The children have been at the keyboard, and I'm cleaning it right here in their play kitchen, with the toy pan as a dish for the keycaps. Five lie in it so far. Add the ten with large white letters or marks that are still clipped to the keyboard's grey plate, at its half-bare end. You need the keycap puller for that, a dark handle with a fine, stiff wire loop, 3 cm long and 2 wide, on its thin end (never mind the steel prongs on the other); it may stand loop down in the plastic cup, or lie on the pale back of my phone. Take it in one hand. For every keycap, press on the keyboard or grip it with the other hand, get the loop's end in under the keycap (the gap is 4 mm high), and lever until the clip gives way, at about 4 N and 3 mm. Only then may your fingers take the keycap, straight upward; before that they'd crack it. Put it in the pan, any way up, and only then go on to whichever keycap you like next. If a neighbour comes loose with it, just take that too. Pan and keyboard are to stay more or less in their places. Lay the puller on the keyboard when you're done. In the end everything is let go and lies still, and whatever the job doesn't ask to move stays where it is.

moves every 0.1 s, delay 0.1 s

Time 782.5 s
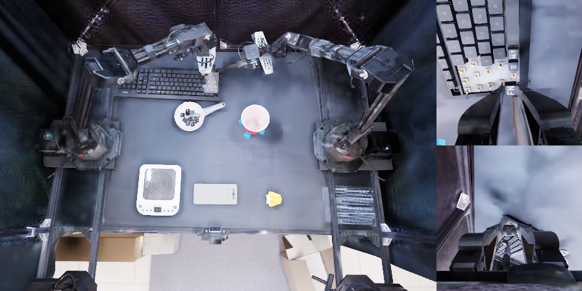C575 R520728397437577511526534410023 L486733392501600501504499600014

L471486445500501500490
L468491444499501501490
L467496445
L467500445499500502490
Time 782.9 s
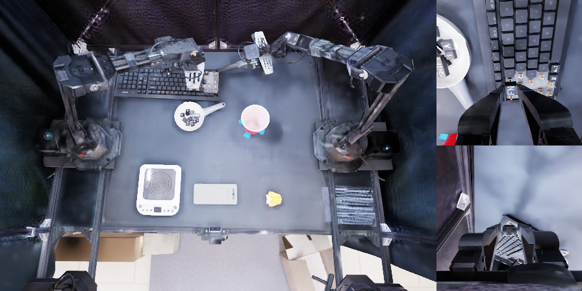C575 R520728397437577511526534410023 L476729374500600501505499600014

L468506445
L467511444
L472520452
L475527460
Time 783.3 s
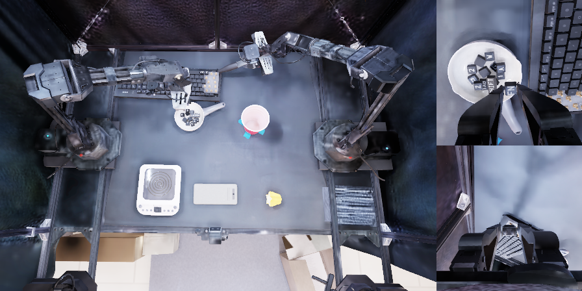C575 R520728397437577511526534410023 L465731355499600500504500600014

L483530475
L490528485
L495522493
L496518496
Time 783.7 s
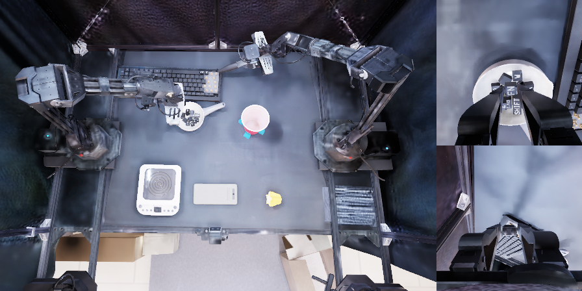C575 R520728397437577511526534410023 L460739347501600501505499600014

L496514497
L496510497
L496509497
L497508497
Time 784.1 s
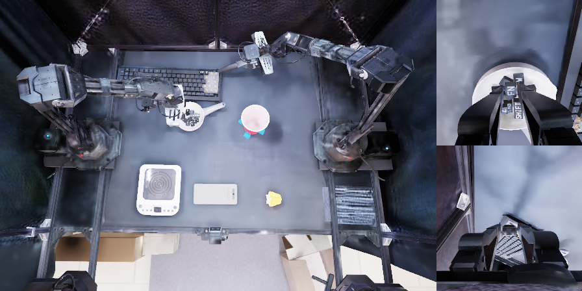C575 R520728397437577511526534410023 L460740347501600501505499600014

L497508497
L497508497
L498506498
L498504499
L499503499
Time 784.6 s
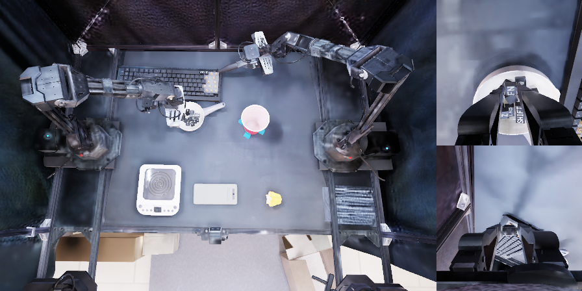C575 R520728397437577511526534410023 L460742346499600501505500600014

hold
hold
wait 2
R502501498494506500490 L500499501500500500514
R503502496488511500490 L500499500500500500507
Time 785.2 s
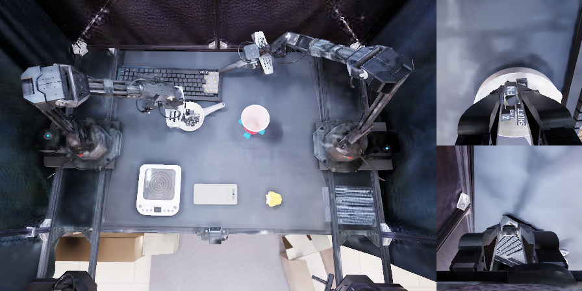C575 R520728397437577511525534409023 L459742346498600500505500600015

R504502494484514500490 L500500500500500500505
R505503494483515500490
R504502493483515501490 L501489501
R504501493483515501490 L501480502
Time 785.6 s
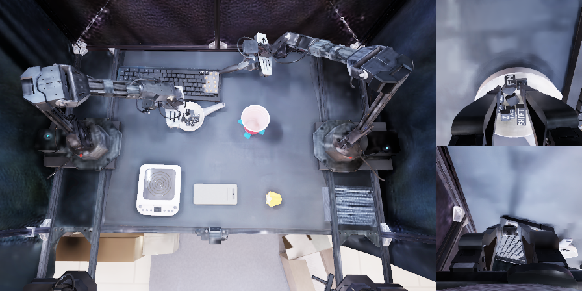C575 R521729394438578507509516402023 L459742346498600500505500600022

R503499496489508502490 L508467511
R503497500495503503490 L514458519
R503496503498499504490 L522467534501500497478
R504495504499498504490 L527478546501499497478
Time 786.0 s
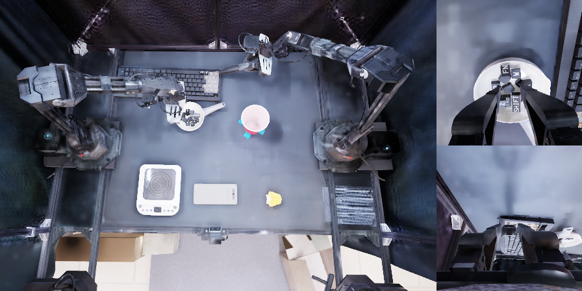C575 R521728393437577503501504400023 L461734349497600500506500600016

R503492504500499504490 L527497547500499498490
R502489504501500503490 L525508543
R498487501501502498490 L520515530
R494484499501504495490 L514517520
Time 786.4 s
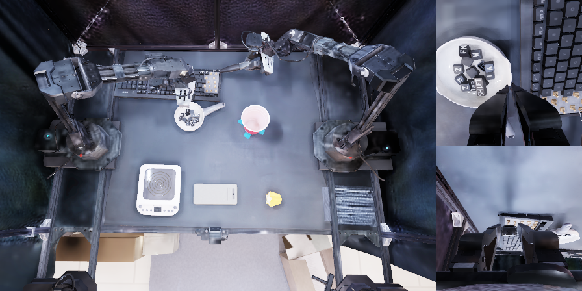C575 R522727394435576501501503400023 L469734363497600500505501600000

R489481497502504493490 L508514511
R486481495502503492490 L506510507
R485481496502503492490 L504505506
R486482496502502492490 L502503505
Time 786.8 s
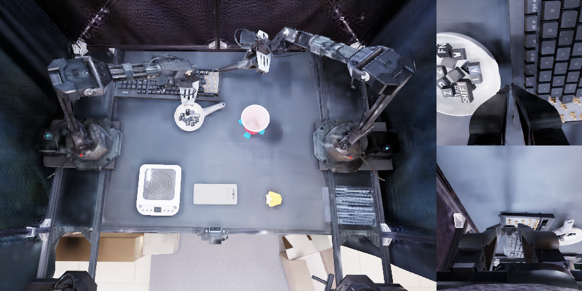C575 R520724393443582504495501400023 L471740365498600499505501600000

R488488498502501496490 L502500505
R491497499 L500498504
R495502501 L500498504
R496504501 L500498504
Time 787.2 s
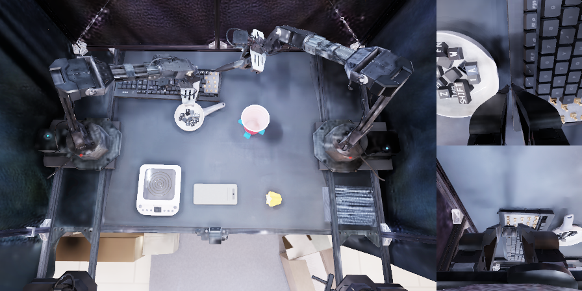C575 R516722392448585505494502400023 L472741366498600500505500600000

R497502500 L500498504
R497500499 L500498503
R498500499 L501498502
L501498501
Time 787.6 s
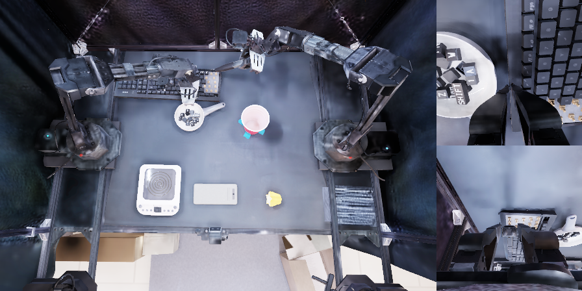C575 R516723392448585506494503400023 L472741366498600500505501600000

R498499499 L501498500
R498499499 L501498500
L501498500
L501498501
L501498501
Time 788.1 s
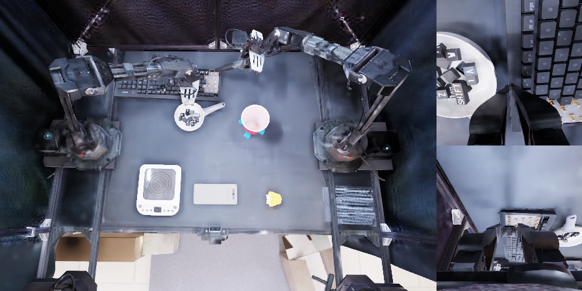C575 R516723392448585506494503400023 L472741366498600500505500600000

L501498500
L501498501
L501498501
L501498500
R501499499 L501500501
R501499499500499500490 L501502501500499500500
R501502501 L500506500
R501504501500498500490 L499509500500500502500
R501508502 L498509499
R502511503499498499490 L498509498
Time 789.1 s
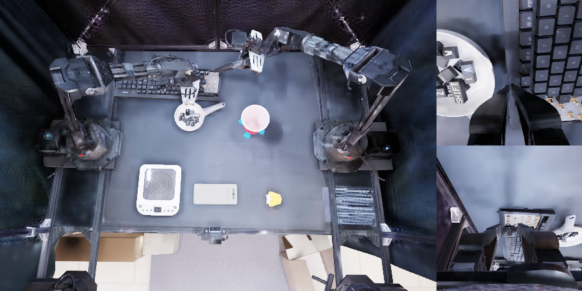C575 R515723392447585505496504400023 L472741367499600500505500600000

R502511503 L498508498
R502510503 L498507498
R501507503 L498507498
R502505503 L498507498
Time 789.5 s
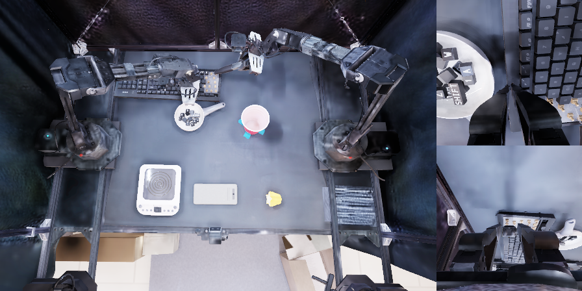C575 R515725392447585504498503400023 L472742367499600500505500600000

R501504502 L499505498
R501503502 L499503499
R501503502 L500502499
R502503502
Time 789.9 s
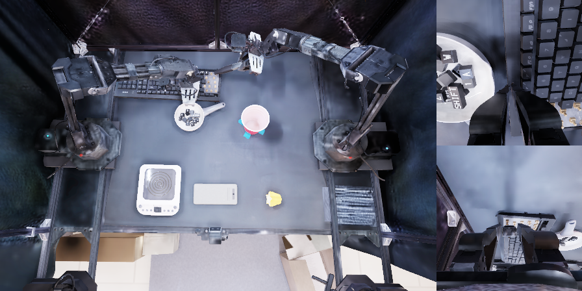C575 R515726392447585504498503400023 L472743367497600500505500600000

R502502502
R502501502
R502501502
R501501501
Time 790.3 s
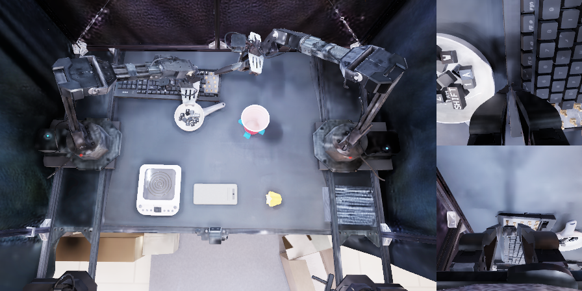C575 R515726392447585504498503400023 L472743367497600500505500600000

R501501501
hold
L499502499
L498504499499500501500
L499504499
L499504499
L499503499
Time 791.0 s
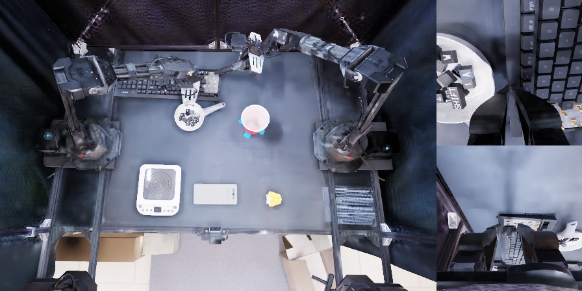C575 R515726392447585504497503400023 L472743367497600500505500600000

L499504499
L498504499
L499504499
L498504499
L499504499
L498504499
L499504499
L498504499
L498504499
L498504499
R498500499500501500490 L498504499
R495499498501502500490 L498504499
R495500498 L498504499
R495500497 L498504499
R496499500505494500490 L498504499
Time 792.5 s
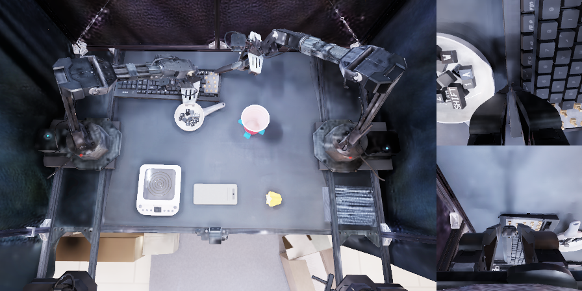C575 R515727393448585505496504400023 L472743367497600500505501600000

R496499502510487500490 L498504499
R496497504514483500490 L498504499
R497497505515482500490 L498504499
R497496505515481500490 L498504499
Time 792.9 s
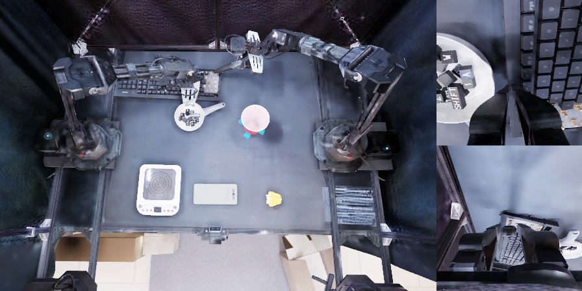C575 R515726394447584508511516402023 L472743367497600500505501600000

R497496505515481500490 L498504499
R496497501510488500490 L498504499
R496498498504494500490 L498504499
R497499496 L498504499
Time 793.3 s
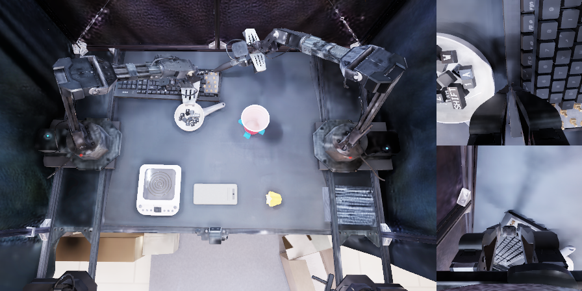C575 R515726397445583511529531409023 L472743367497600500505501600000

R497499496 L498504499
R497499496 L498504499
R497499496 L498504499
R497499496 L498504499
R497499496 L498504499
R497499496 L498504499
R497499496 L498504499
R497499497 L498504499
R497499497 L498504499
R497499497 L498504499
R497499497 L498504499
R498499497 L498504499
R498499497 L498504499
R498499497 L498504499
R498499497 L498504499
R499499498 L498504499
R499499498 L498504499
L498504499
L498504499
L498504499
L498504499
L500496500500500499500
R501500500 L502489501501500497500
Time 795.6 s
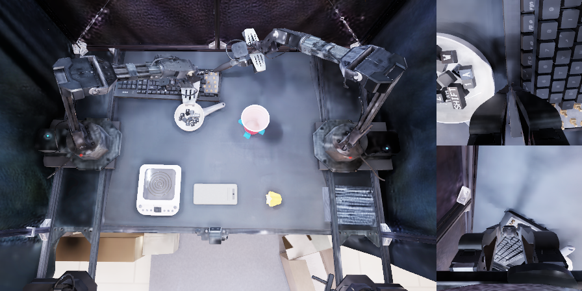C575 R514725397445583511529532410023 L472743367497600500505501600000

L504482502502500496500
R502500502 L506475503503500494500
R503500505 L509471514502500496524
R503500505 L512470524501500498524
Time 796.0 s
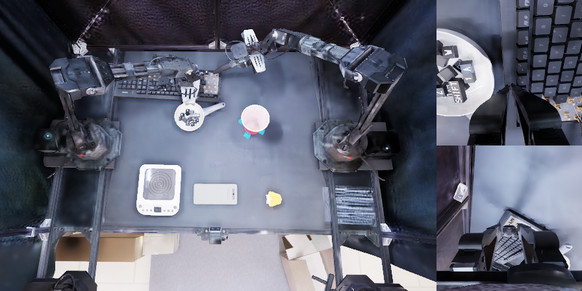C575 R514725395445583510531531410023 L473740367500600501505499600003

R503500505 L516475539500500501517
R503500505 L518484549499500502500
R502500504 L519492553
R502500504 L519496553
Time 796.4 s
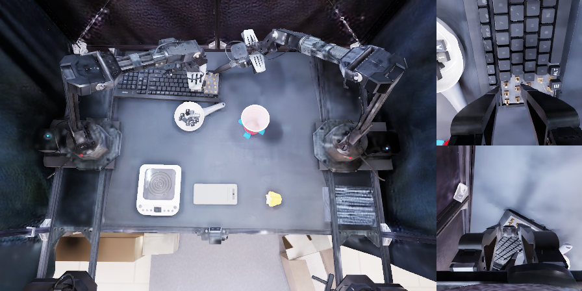C575 R514725395445583510531531410023 L479733379499600500505500600023

R502501503 L515502542
R503501503 L512507533
R503501503 L507507519
R502501503 L503505509
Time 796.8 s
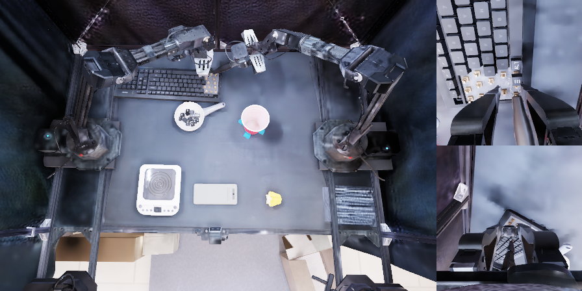C575 R514725395445583510531531410023 L484736392498600499505501600023

R502501504 L500499504
R502501502 L501495503
R502501502 L500495503
R502501503 L500495503
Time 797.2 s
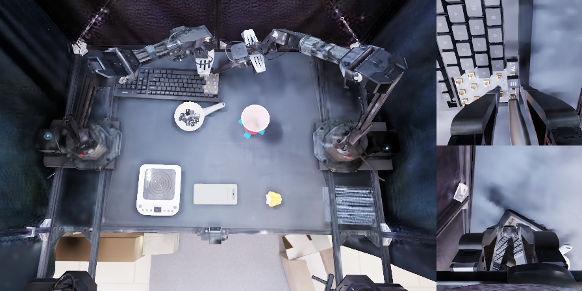C575 R514725395445583510531531410023 L485738393498600499505501600023

R502501503 L500495503
R501500502 L500494503
R501500502 L499495503
R501500502 L499495503
L500495502
L500495501
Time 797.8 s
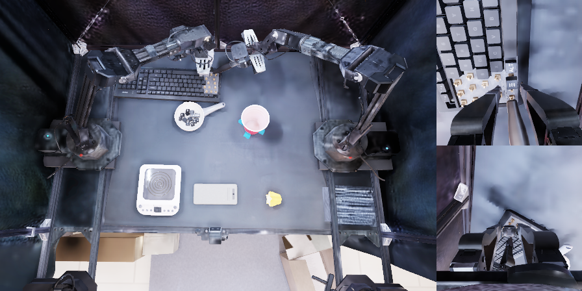C575 R514725396445583510531531410023 L485738394498600499505501600023

L501495500
L501495500
L501495500
L501497500
hold
